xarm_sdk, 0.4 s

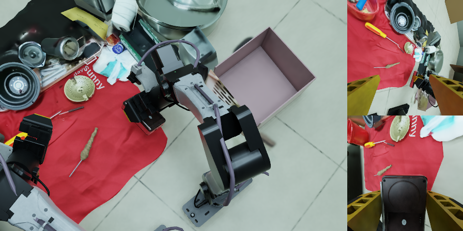R 308 -108 78, 33 52 -79, 8 -85 -52, 69. L 336 139 238, 52 -39 -76, 34 -72 60, 94. Camera 1 30 1042, 23 -20 -95, -63 -77 1
right.set_servo_cartesian([307.8, -108.3, 77.8, -146.3, -19.0, -6.8])
right.set_gripper_position(623)
left.set_servo_cartesian([336.0, 139.4, 238.0, 141.9, -14.1, 36.1])
left.set_gripper_position(850)

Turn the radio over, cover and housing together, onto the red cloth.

right.set_servo_cartesian([338.0, -61.0, 110.5, -125.6, 1.9, -26.2])
right.set_gripper_position(518)
left.set_servo_cartesian([346.7, 111.3, 209.2, 126.3, 9.6, 45.6])
